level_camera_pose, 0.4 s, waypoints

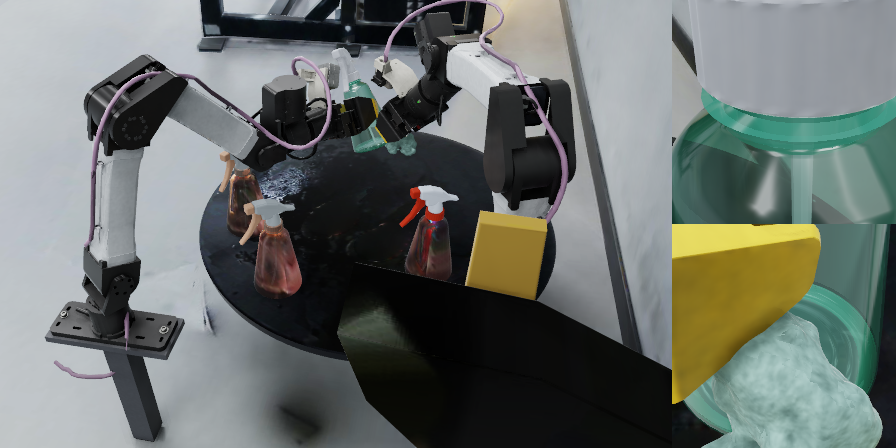R 107 625 1027, -39 80 46, 71 -5 70, 43. L 48 619 1081, 77 6 63, 57 -50 -65, 61. Camera 838, 0 64 77, 100 0 0
R527656507461580546571495570043 L512655520577506563557450435061

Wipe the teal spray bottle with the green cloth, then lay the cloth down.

R525658507461582543572498569038 L512656520577507563558450435056
